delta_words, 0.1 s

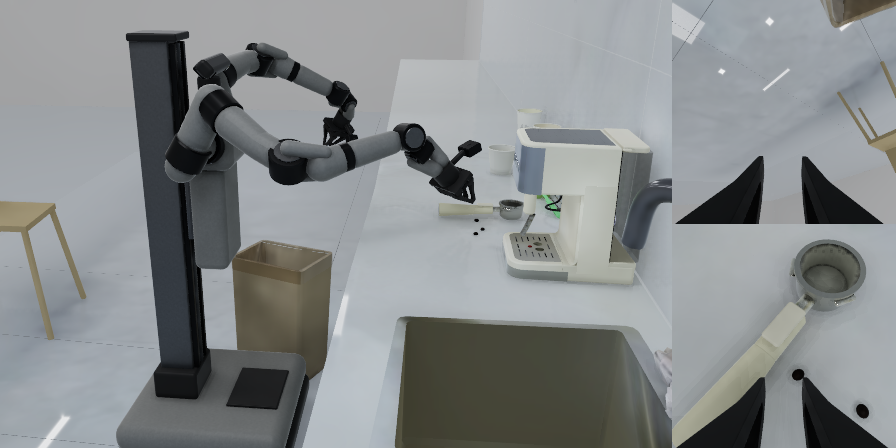R 328 510 1586, 62 69 37, 52 -1 -85, 23. L -27 540 2294, -45 84 31, -76 -17 -63, 23. Camera 573, 0 34 94, 100 0 0

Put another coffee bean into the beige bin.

R right 5 down 33 near 95 tipnear 1 cw 14 tipleft 3 open 1 L right 0 tipaway 0 open 1
